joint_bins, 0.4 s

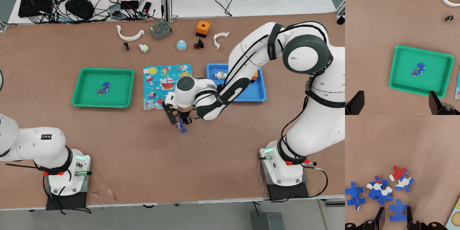R joints 20 33 41 -129 -42 149 -21, 219 -54 16, 0 1 -100, 91 41 0, 34. L joints 3 -3 -9 -91 2 87 -12, 530 491 506, 0 4 -100, 10 -99 -4, 90. Camera -233 9 1076, 41 0 -91, -4 -100 -1

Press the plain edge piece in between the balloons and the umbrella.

126 129 129 128 126 128 129 97 128 128 128 128 128 128 128 255
